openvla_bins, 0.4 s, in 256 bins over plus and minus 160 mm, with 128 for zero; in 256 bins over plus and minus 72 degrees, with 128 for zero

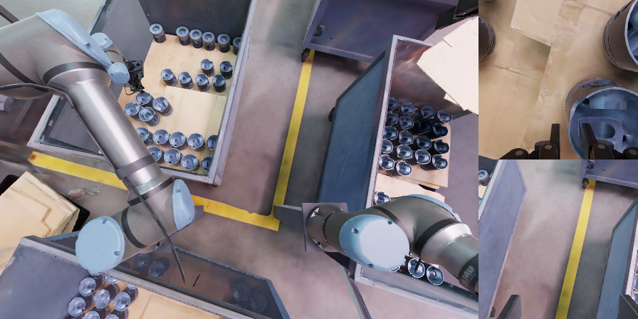R 369 -222 275, -1 -26 97, 100 2 2, 87. L -569 -409 980, 0 22 97, 14 96 -22, 23. Camera 961, 0 -22 -97

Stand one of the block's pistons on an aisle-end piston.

128 128 128 128 128 128 255 128 132 145 128 128 127 40
